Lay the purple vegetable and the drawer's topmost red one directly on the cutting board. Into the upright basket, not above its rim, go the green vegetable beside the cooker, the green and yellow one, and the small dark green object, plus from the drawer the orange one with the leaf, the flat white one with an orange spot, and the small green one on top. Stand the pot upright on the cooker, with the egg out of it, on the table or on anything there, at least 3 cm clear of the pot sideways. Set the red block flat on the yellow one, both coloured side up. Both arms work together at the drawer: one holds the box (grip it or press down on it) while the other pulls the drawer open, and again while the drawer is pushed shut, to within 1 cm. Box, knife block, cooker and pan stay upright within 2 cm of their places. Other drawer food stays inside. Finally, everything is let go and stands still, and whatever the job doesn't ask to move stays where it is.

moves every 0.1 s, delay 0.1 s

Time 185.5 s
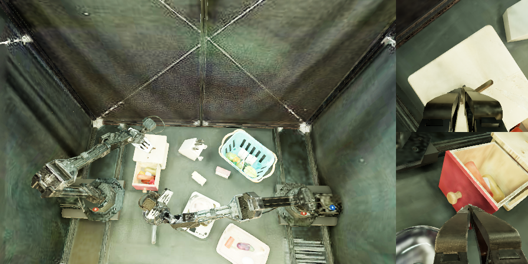C565 R445795312440543568560467573000 L439787370519595523422500563000

R501496535 L498509498497500502500
R501489541 L497509498497499503500
R501485542 L497509498497500503500
R502485544 L497509498498500503500
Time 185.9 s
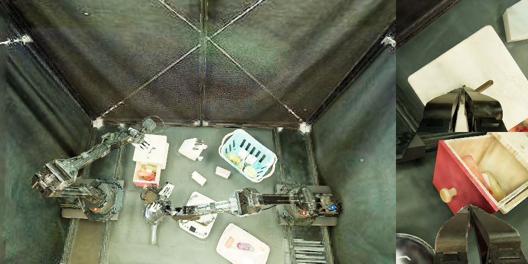C565 R446798324441544568559466573000 L439787370519595523422500562000

R501484531 L498509499498500502500
R500484528 L497509498497500503500
R499483524 L497508499498500502500
R500484524 L497509499498500502500
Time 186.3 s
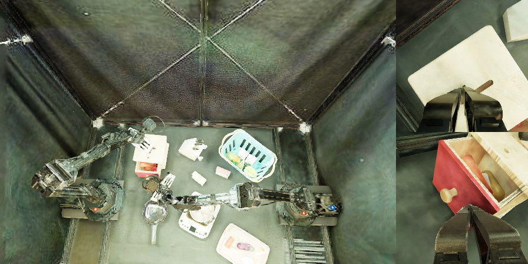C565 R447798333441544568559467573000 L439787370519595523422500563000

R500483519 L497508499498500502500
R500484518 L497509498497500503500
R500483516 L497509498497500503500
R500484515 L497509499498500502500
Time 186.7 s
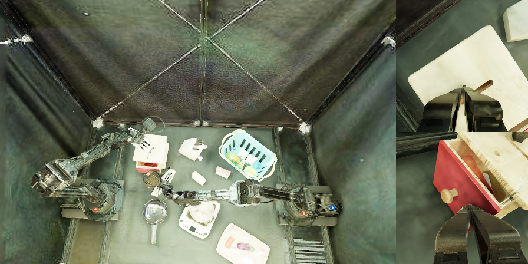C565 R447798338441544568559467573000 L439787370519595523422500563000

R500484514 L497509498498500502500
R499483514 L497509498497500502500
R499484512 L497509498497500502500
R499483513 L497509498498500502500
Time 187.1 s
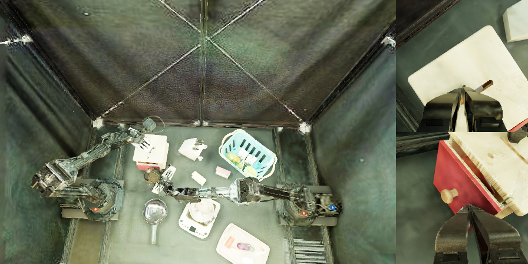C565 R448798342441544568560467573000 L439787370519595523422501563000

R499483512 L498508498498499502500
R499483510 L497509498497500503500
R499483506 L498508499498500503500
R499483504 L498509498498500503500
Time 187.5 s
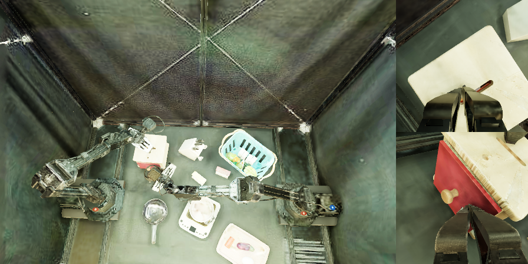C565 R448798344441544568560467573000 L439787370519595523422500562000

R499484504 L497509499498500503500
R499484504 L497509498498500502500
R498482503 L497509498497500502500
R499487503 L498508499498500502500
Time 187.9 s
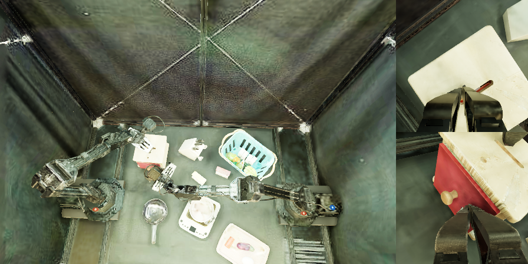C565 R448797344441543568560467573000 L439787370519595523422500563000

R499491502 L497509499498500502500
R500495501 L497509498497500502500
L497509498497500502500
R500498501 L497509498498499502500
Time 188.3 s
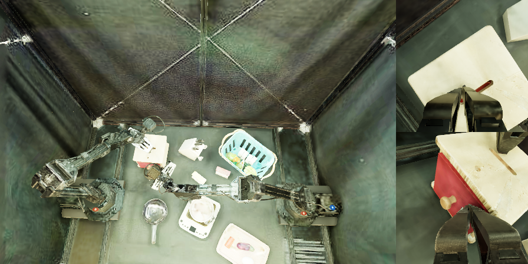C565 R447794345440542568560468573000 L439787370519595523422501563000

L497508498498499503500
L497509498498500503500
L498509498498500503500
L498509498498500502500
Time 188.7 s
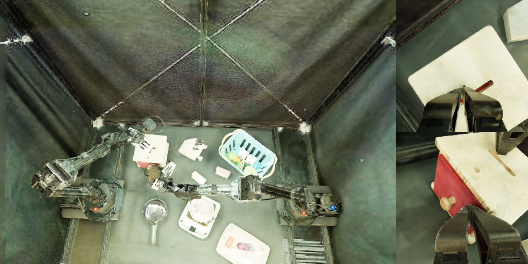C565 R447794345440542568560468573000 L439787370519595523422500562000

R508496492499501497500 L497494498497500502500
R516490484499501496500 L498478498497500502500
R512492484499500497500 L498481499
R514492480498499493500 L502470503501500500530
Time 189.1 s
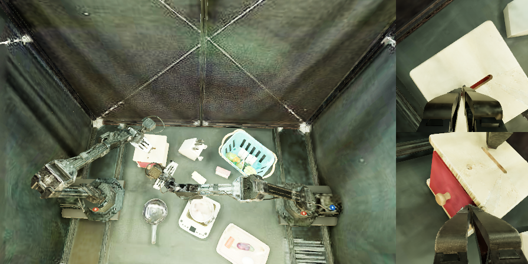C565 R451791345443544569561466572000 L438783368516597520422500562000

R519495478497498487500 L502464503501500500530
R520493477497498486500 L503462504501500500521
R526493477496498484500 L503475503501500500505
R533494479495498481500 L503488503
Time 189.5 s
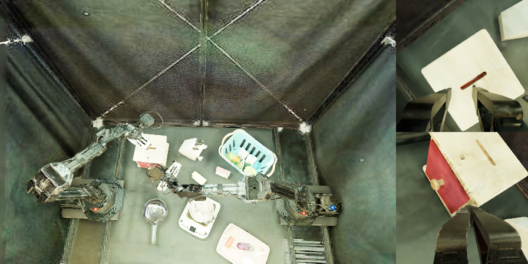C565 R459788341450555567553458573000 L438773368516597520422500562029

R523498482496499487500 L503495503
R525498485495499487500 L503496503
R532500484494497483500 L503496502
R524499486495497487500 L503496503
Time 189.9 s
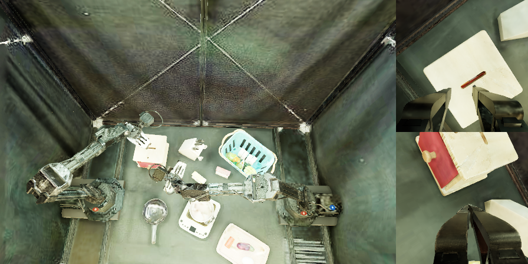C565 R470785338462567564543452576000 L438773368516597521422500562029

R526501489494498486540 L502497502
R532502490494497483540 L502499501
R525503493495498487540
R528502495494498487532
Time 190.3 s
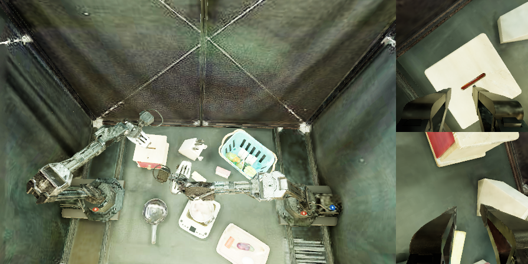C565 R479783336471575559532449580044 L438772369516596521422499562029

R535504497493497483518
R527505497494498487507
R528506498493498487500
R535508497492497483500
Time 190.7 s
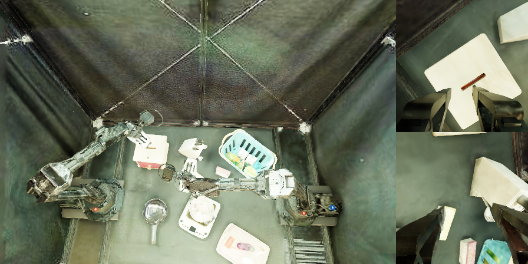C565 R489782336483583553521450584062 L438772369516596521422499562029

R527506496494498487500
R529508498493498487500
R534511497491495484500
R527510498493497487500
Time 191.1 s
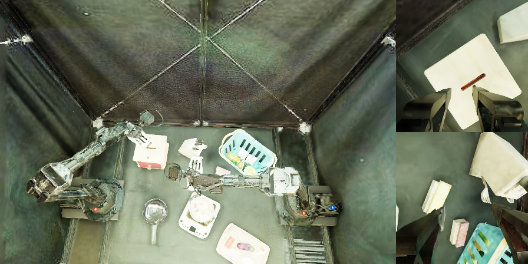C565 R501783336495589546508455589062 L438772369516596521422499562029

R529512500492497487500
R534516498490496484500
R526514498492497487500
R527518499491497487500
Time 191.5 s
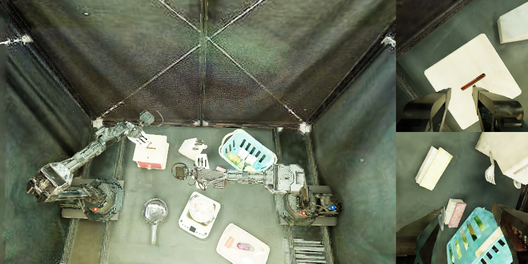C565 R511784338508592538498462593062 L438772369516596521422499562029

R531522499489495485500
R524518499491497488500
R521521500491498489500
R519524499491497489500
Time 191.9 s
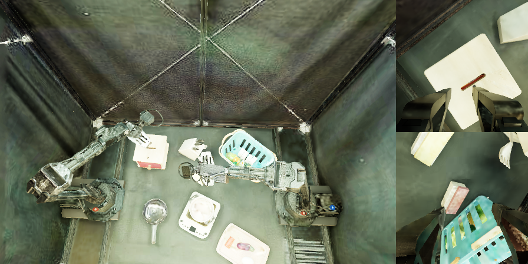C565 R519788339518594529490472596062 L438772369516596521422499562029

R519526499491497488500
R515525498492498490500
R511527496493498491500
R509527496494498492500
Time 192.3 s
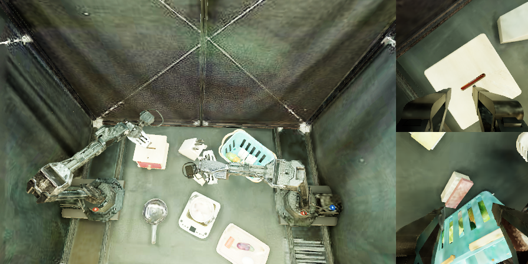C565 R524792340525594523485481597062 L438772369516596521422499562029

R508526496495498492500
R507524496496499493500
R507523496496499493500
R507523497496499494500
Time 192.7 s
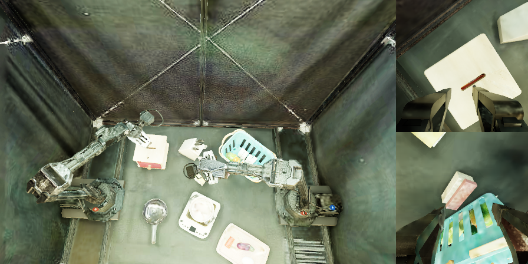C565 R525795340528594521482484597062 L438772369516596521422499562029

R508524497495499493500
R506521496496499494500
R505518495497499495500
R504516495497499496500
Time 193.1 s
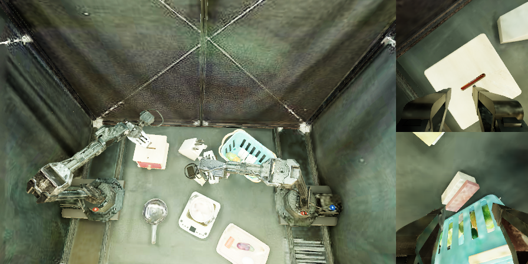C565 R526797341530593519481486597062 L438772369516596521422499562029

R503515495497500496500
R503514495498500496500
R502514495498500496500
R502511496498500497500
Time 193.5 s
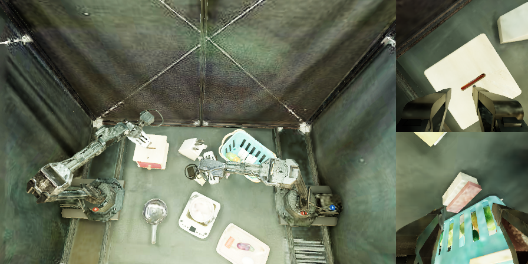C565 R527800340532593518481488597062 L438772369516596521422499562029

R501507497
R500503498
hold
hold
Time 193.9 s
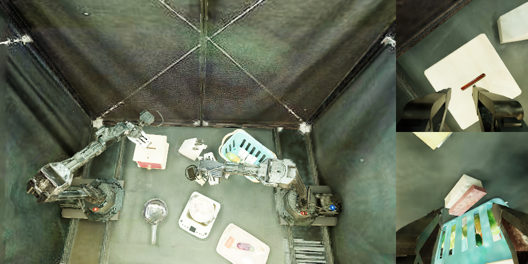C565 R527801340534593516481490598062 L438772369516596521422499562029

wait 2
R501508502
R503516503500501501500
R506521504
R509521504
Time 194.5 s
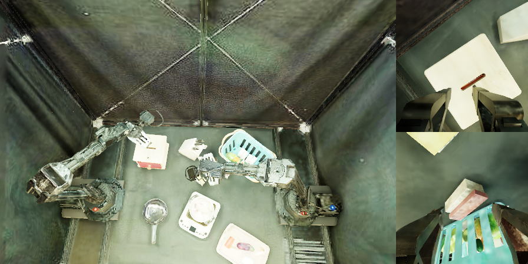C565 R527805340533593516480490597062 L438772369516596521422499562029

R510521506
R510520506
R509514505
R506507503
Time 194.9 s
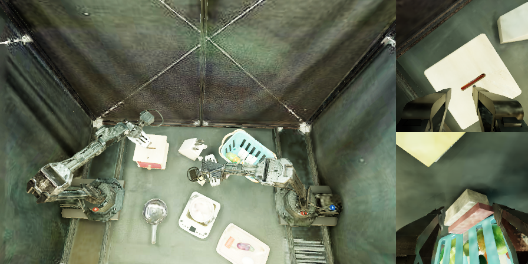C565 R529811341533593516480490597062 L438772369516596521422499562029

R504503503
R504502502
R504502502
R502501498499502500500
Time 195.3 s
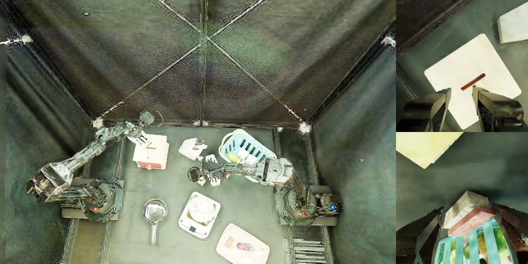C565 R530812341533593516481490598062 L438772369516596521422499562029

R501500494498502500500
R500500493
R498499492498501500500
R499500490497500500500
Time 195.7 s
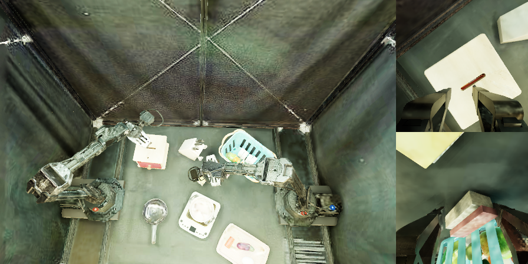C565 R530812340533593514483491598062 L438772369516596521422499562029

R498499489
R498499490497500499500
R498499488497500499500
R496498488
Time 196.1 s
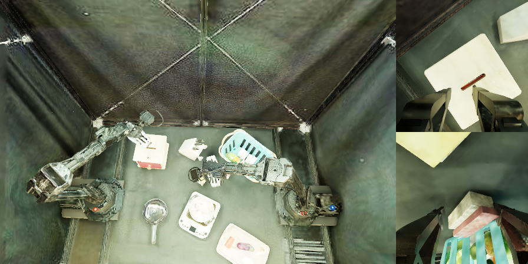C565 R531813338534593511485494599062 L439772369516596521422499562029

R494498490
R494498492
R495498494
R495498494
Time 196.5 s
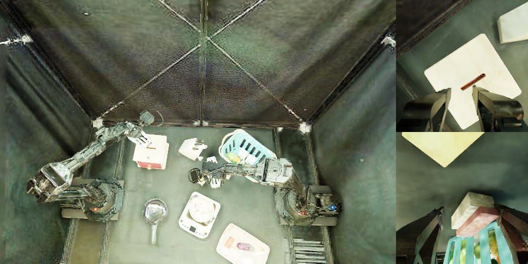C565 R531813337535593510485495599062 L439772369516596521422499562029

R494498495499499501460
R495498495499499501460
R496499496500499501460
R498499498500499500463
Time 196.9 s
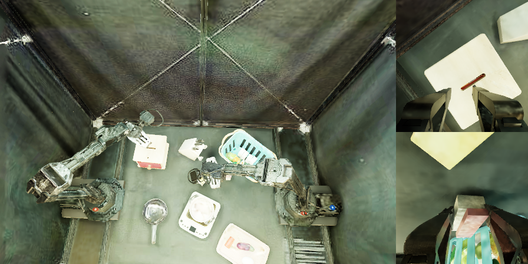C565 R530812336534593509484496599038 L439772369516596521422499562029

R498498500500500501463
R499499501500500500463
hold
hold
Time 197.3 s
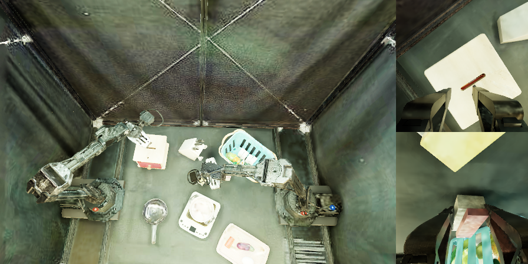C565 R530812336534594510484496599038 L439772369516596521422499562029

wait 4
R498493499500499500490
R497486497499498501490
R495485496498491502490
R493485496497485504490
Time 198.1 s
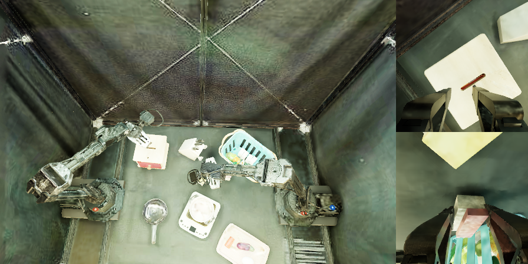C565 R530811335535593509480498598038 L439772369516596521422499562029

R492485495497481505490
R493487495497479505490
R495488494497479505490
R495488495496479504490
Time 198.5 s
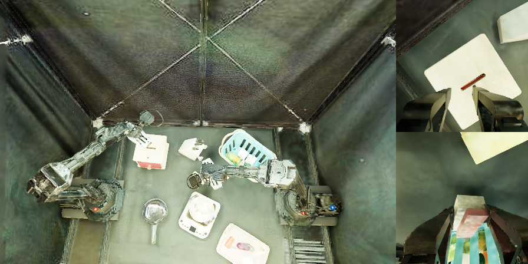C565 R527807334527595512457501590038 L439772369516596521422499562029

R495488494496478504490
R496488494496478504490
R495489494496478505490
R495490494496479505490
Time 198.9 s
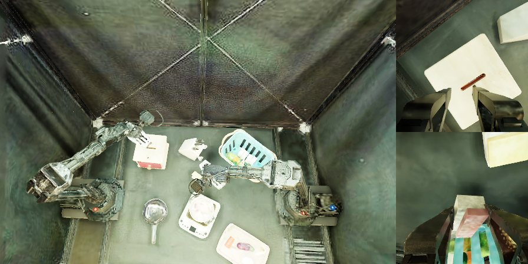C565 R525805333520597513434503575038 L439772369516596521422499562029

R495490494496479505490
R495491493496479504490
R494491494496479504490
R494491494496479504490
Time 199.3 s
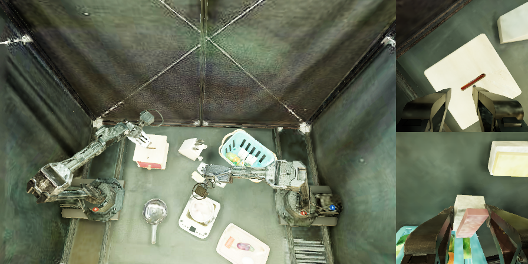C565 R522802331512598512416504554038 L439772369516596521422499562029

R495492495498479504490
R495493495500479504490
R494494495502479504490
R494493495503478503490
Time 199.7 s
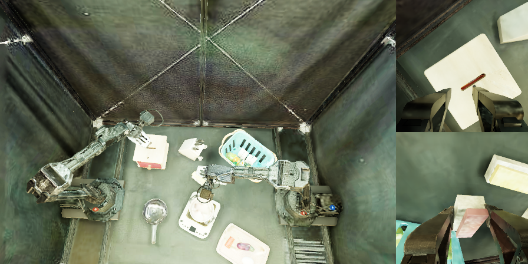C565 R520801330505599513405501530038 L439772369516596521422499562029

R494494496503478503490
R494494497503478503490
R494494497503478503490
R493494497503478503490
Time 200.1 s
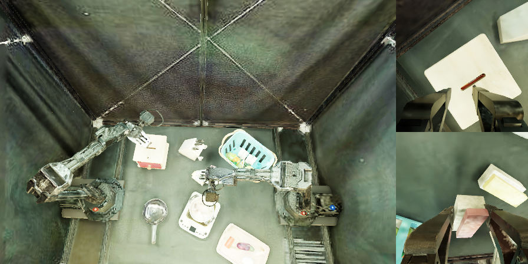C565 R517800330498599517400498502038 L439772369516596521422499562029

R493495497502478503490
R494496497502478503490
R494496498503478503490
R494496497503479503490
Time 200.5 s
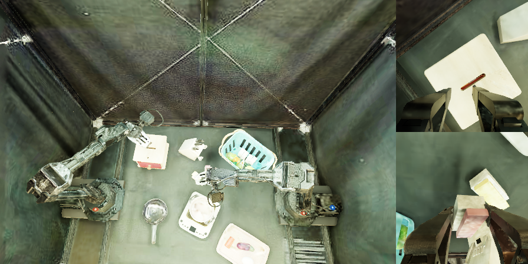C565 R514799329490598518404495474038 L439772369516596521422499562029

R494497497503478503490
R494497497503478503490
R493497497502478503490
R494497498502479503490
